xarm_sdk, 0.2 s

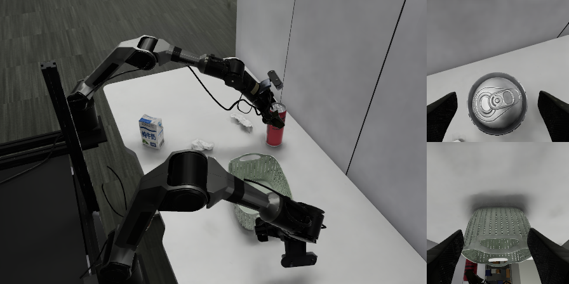R 376 -326 100, 12 55 -83, -98 19 -1, 79. L 570 56 118, 63 -18 -75, -28 -96 0, 98. Camera 20 -824 912, 26 70 -67, 93 -36 0
right.set_servo_cartesian([375.5, -325.9, 100.0, -179.4, 34.3, -100.7])
right.set_gripper_position(675)
left.set_servo_cartesian([570.3, 55.7, 118.2, -179.8, -41.1, -16.2])
left.set_gripper_position(843)

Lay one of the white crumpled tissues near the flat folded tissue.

right.set_servo_cartesian([375.4, -326.0, 100.0, -179.4, 34.3, -100.6])
right.set_gripper_position(678)
left.set_servo_cartesian([548.0, 61.4, 153.0, -179.2, -41.3, -18.1])
left.set_gripper_position(849)
